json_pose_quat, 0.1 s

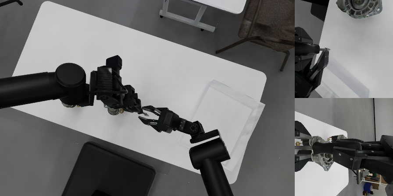R 455 -71 236, -4 92 -39, 100 2 -3, 30. L 462 -33 300, -13 -44 -89, 53 -79 32, 23. Camera 430 -98 1156, 9 4 -99, 36 -93 0
{"right": {"position": [0.455, -0.071, 0.236], "rotation": [0.403, -0.589, -0.592, -0.375], "gripper": 0.030}, "left": {"position": [0.462, -0.033, 0.300], "rotation": [0.203, 0.937, 0.254, -0.126], "gripper": 0.023}}

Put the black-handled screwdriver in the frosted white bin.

{"right": {"position": [0.455, -0.072, 0.235], "rotation": [0.403, -0.589, -0.592, -0.374], "gripper": 0.000}, "left": {"rotation": [0.203, 0.937, 0.255, -0.125], "gripper": 0.000}}
